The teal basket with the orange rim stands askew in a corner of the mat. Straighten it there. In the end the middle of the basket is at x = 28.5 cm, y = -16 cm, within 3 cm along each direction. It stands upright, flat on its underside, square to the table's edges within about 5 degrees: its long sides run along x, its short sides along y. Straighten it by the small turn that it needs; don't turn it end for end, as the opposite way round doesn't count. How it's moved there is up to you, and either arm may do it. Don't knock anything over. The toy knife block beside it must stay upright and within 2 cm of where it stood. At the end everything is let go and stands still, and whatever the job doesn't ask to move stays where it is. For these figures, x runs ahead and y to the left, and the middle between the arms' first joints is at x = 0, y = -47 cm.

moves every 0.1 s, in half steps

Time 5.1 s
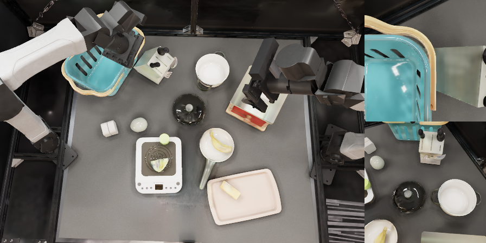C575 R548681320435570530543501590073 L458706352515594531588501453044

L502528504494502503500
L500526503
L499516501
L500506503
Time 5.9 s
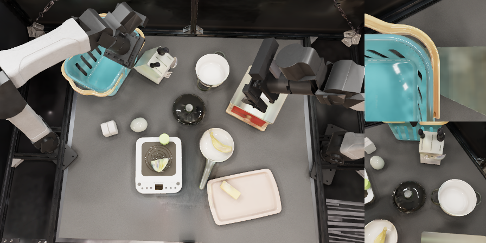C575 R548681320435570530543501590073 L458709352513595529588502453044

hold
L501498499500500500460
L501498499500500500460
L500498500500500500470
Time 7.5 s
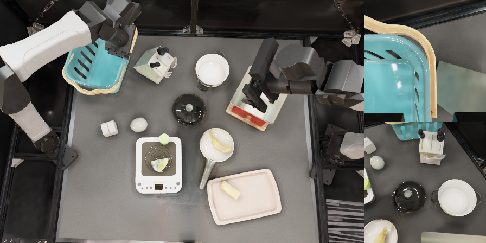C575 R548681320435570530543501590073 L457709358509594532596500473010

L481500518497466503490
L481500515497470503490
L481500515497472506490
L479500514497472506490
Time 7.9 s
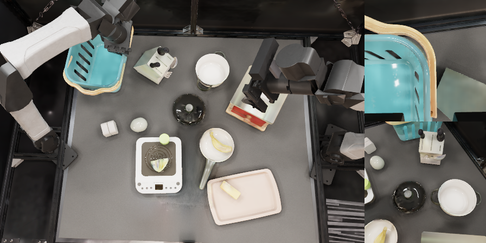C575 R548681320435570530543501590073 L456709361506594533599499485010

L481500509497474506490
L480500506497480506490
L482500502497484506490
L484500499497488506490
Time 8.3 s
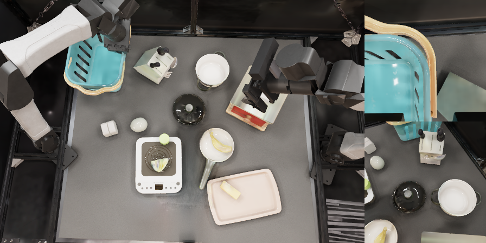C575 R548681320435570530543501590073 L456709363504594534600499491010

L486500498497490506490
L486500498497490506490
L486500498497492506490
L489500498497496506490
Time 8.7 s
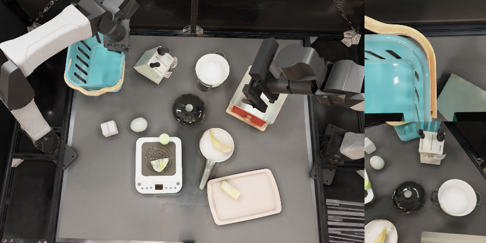C575 R548681320435570530543501590073 L455709363502594533600500495010

L490500496
L493500496
L494500497
L496500499
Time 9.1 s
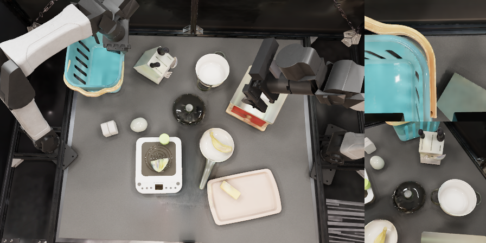C575 R548681320435570530543501590073 L454709363500595533600501496010

hold
hold
hold
hold
L500500500500502500534
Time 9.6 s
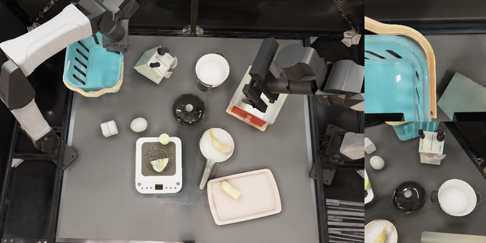C575 R548681320435570530543501590073 L454709362500595532600502496010

L500500500500502500534
L501500501500502500529
L506498505503500497508
L507496507
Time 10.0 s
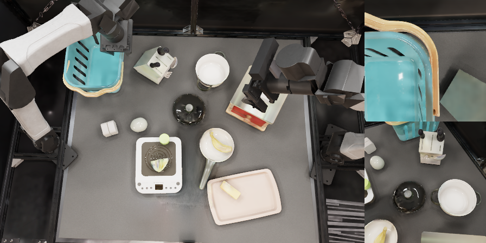C575 R548681320435570530543501590073 L453710362498595531600504495044

L507496507
L507496507
L507496507
L509464503511500488500
L508432497518500484500
L508396491526500475500
L508364486533500470500
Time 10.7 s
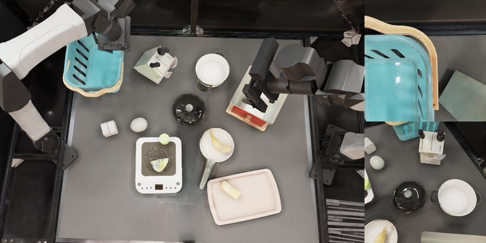C575 R548681320435570530543501590073 L453706362501594534600501495044

L507388487526500475500
L508430488516500482500
L505474488505500494500
L504494490
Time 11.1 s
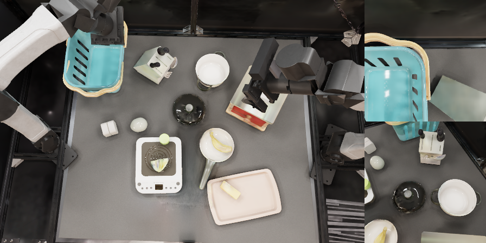C575 R548681320435570530543501590073 L453692362510589545599491494044

L504494490
L504494490
L504494490
L500494492
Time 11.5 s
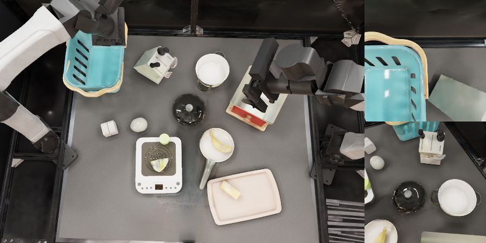C575 R548681320435570530543501590073 L454692361511589545599491494044

L497494494
L496496496
L496496496
L496496496
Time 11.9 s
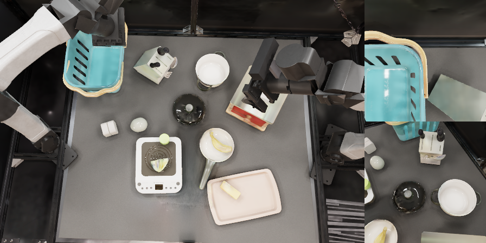C575 R548681320435570530543501590073 L454692361510589545599491495044

L497496497
L497496497
hold
hold
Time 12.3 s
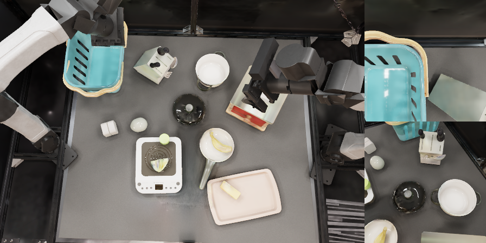C575 R548681320435570530543501590073 L454692360511589545599491495044

hold
hold
hold
hold
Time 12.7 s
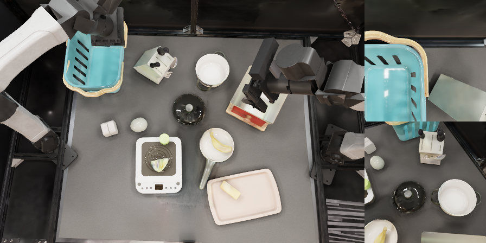C575 R548681320435570530543501590073 L454692360511589545599491495044

hold
hold
hold
hold
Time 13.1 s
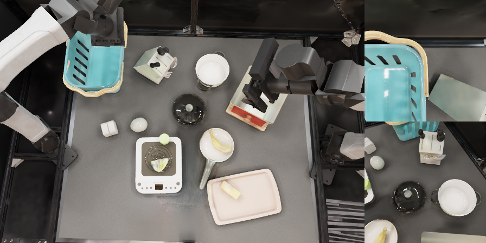C575 R548681320435570530543501590073 L454692360511589545599491495044

hold
hold
hold
hold
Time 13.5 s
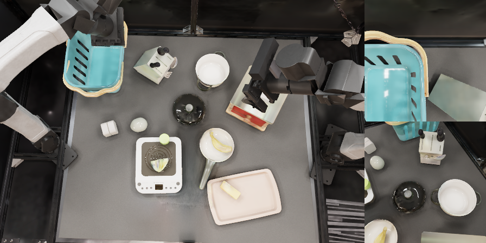C575 R548681320435570530543501590073 L454692360511589545599491495044

done
